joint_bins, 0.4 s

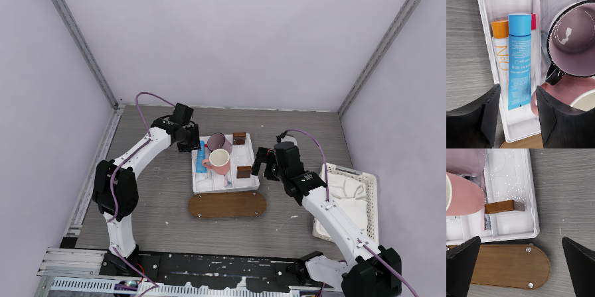R joints 24 73 58 -27 6 28, 325 -160 172, 72 20 -66, 1 -96 -28, 89. L joints -20 114 96 -43 2 -29, 434 117 110, 45 -21 -87, 7 -96 27, 41. Camera -92 -22 942, 54 2 -84, 5 -100 0

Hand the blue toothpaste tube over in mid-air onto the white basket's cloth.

128 128 128 128 128 128 254 123 137 122 140 122 126 118
